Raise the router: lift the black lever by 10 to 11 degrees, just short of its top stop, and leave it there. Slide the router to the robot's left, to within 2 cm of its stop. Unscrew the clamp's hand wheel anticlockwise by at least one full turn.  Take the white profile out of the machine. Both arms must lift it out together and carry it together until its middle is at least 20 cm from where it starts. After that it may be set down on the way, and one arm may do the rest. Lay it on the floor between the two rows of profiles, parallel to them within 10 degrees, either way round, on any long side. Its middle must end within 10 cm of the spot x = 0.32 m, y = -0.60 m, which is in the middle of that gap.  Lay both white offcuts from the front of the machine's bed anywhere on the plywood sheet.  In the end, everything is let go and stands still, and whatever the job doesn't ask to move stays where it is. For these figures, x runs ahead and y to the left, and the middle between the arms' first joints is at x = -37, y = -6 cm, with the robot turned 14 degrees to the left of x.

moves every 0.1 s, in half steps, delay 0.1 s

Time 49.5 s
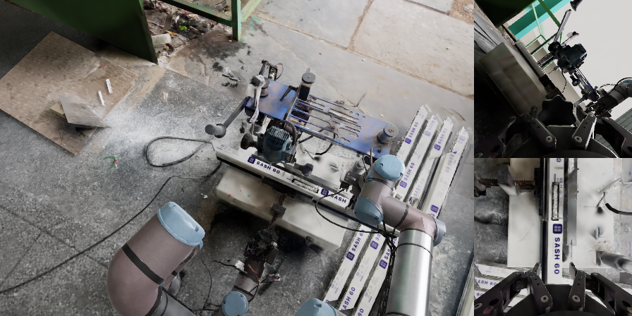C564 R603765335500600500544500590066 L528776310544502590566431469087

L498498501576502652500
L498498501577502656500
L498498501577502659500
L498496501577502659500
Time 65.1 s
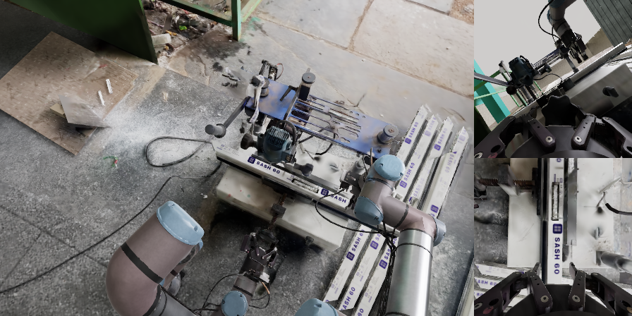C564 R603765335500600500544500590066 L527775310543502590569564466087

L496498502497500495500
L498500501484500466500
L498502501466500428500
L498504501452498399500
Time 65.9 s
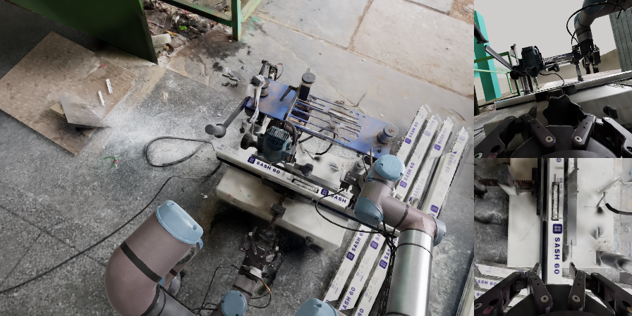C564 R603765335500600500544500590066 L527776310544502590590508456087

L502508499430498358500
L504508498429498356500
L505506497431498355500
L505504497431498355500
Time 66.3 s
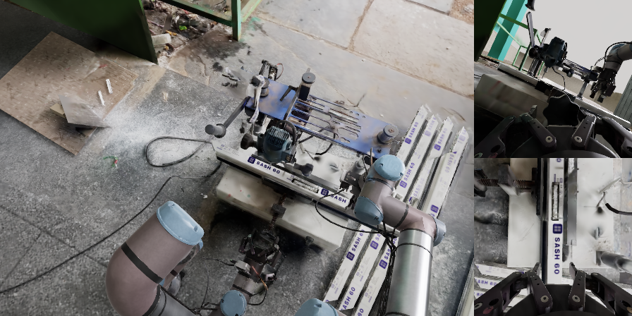C564 R603765335500600500544500590066 L527776310544502590579452462087

L505498497447498390500
L505494497464498424500
L504494498479498457500
L504494498489500479500
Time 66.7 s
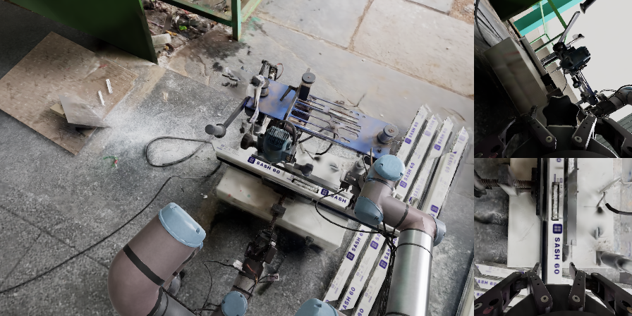C564 R603765335500600500544500590066 L528776310545502589544412480087

L503496501495500491500
hold
hold
hold
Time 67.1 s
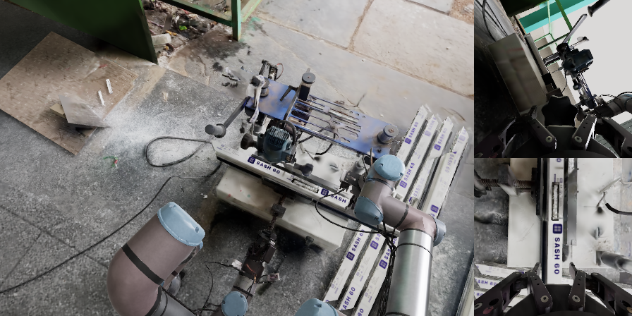C564 R603765335500600500544500590066 L528776310545502589540410481087

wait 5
L499500498520500541500
L499500498540500583500
L497500499559500623500
L497500499573502647500
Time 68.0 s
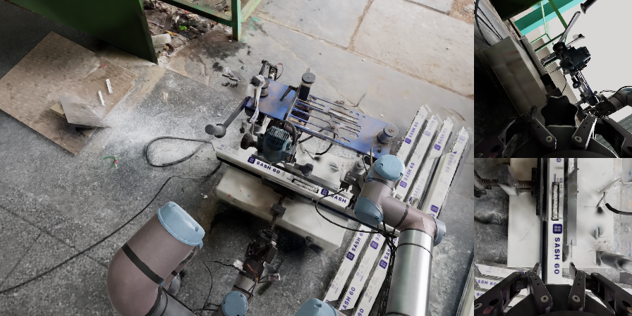C564 R603765335500600500544500590066 L528776310544502590557422473087

L497500499579502662500
L498500501582502669500
L498500501585502674500
L498500501588502680500
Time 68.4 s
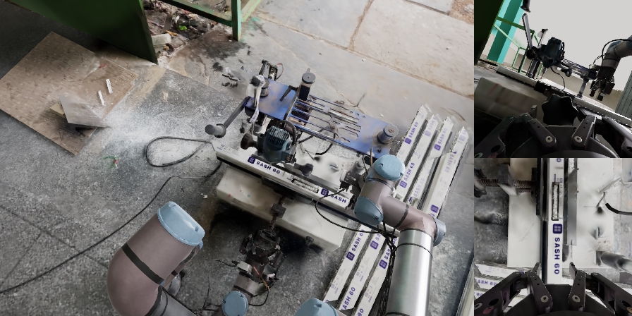C564 R603765335500600500544500590066 L528776310544502590588481457087

L496498502591502685500
L496496502594502690500
L495494503576502654500
L492492502557502617500
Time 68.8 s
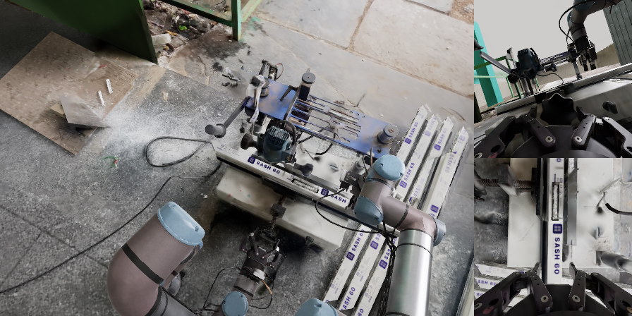C564 R603765335500600500544500590066 L528776310543502590578549462087

L494494501539502581500
L496496500522500545500
L496500500501500502500
L497502499484500466500
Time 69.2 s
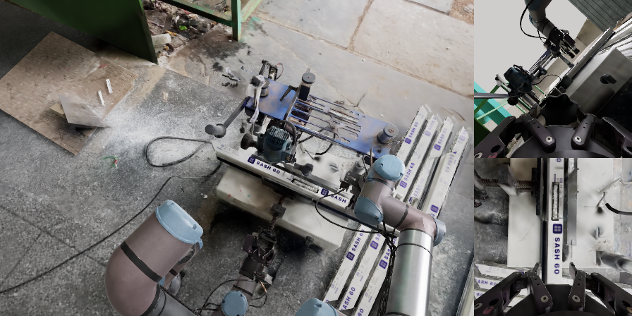C564 R603765335500600500544500590066 L527775310543501590558577471087

L497504499464500424500
L497506499449500393500
L497508499438500372500
L497508499430500358500
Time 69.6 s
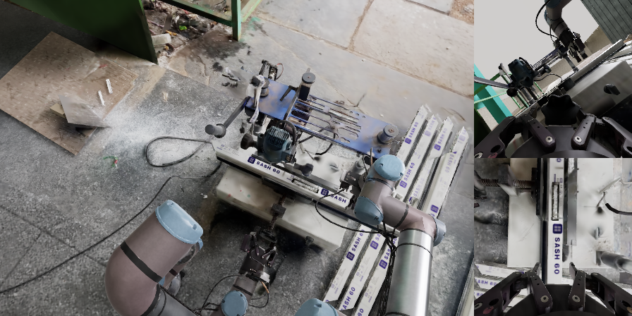C564 R603765335500600500544500590066 L527775310543502590575555463087

L499510498426498351500
L499510498425498349500
L501508497424498348500
L503508496425498345500
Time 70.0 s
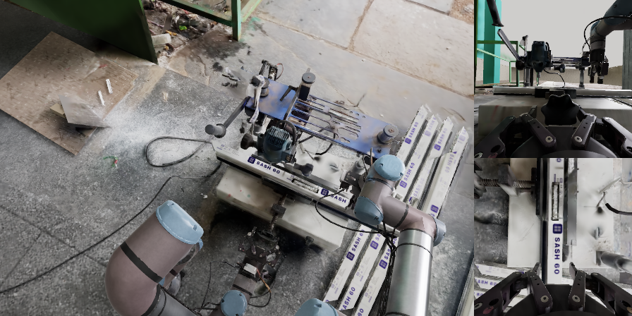C564 R603765335500600500544500590066 L527776310544502590590490457087

L504506495425498345500
L506504494425498345500
L506500494443498381500
L504496495460500417500
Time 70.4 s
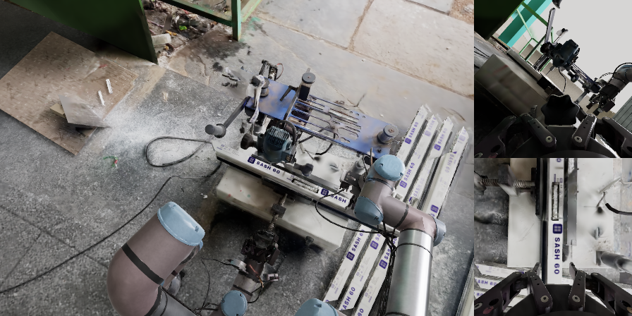C564 R603765335500600500544500590066 L528777310544502590558423473087

L503496496475500450500
L502496499488500474500
L500498500493500488500
L502498499497500495500
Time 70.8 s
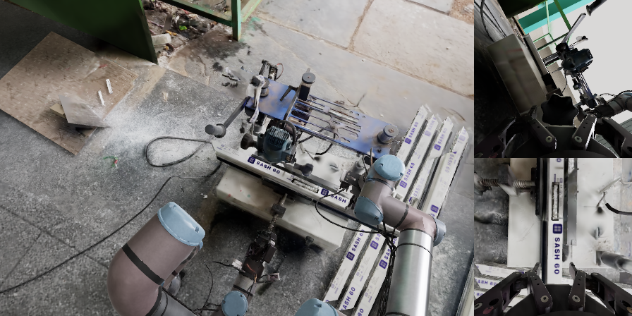C564 R603765335500600500544500590066 L528776310545502589541411481087

hold
hold
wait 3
L498500501522500545500
L498502501545500592500
